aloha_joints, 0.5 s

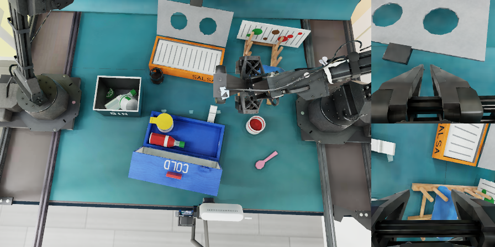R joints 7 -8 35 -30 57 17, 41 -144 138, 39 22 -89, 91 5 41, 63. L joints 42 29 -26 -12 74 142, 335 36 168, 0 -30 -95, 13 95 -30, 8. Camera -277 6 836, 27 0 -96, 4 -100 1
[0.738, 0.514, -0.457, -0.212, 1.294, 2.473, 0.13, 0.125, -0.146, 0.608, -0.519, 0.990, 0.302, 0.98]

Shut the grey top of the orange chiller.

[0.738, 0.512, -0.460, -0.214, 1.297, 2.476, 0.13, 0.173, -0.468, 0.913, -0.018, 0.954, -0.003, 1.00]
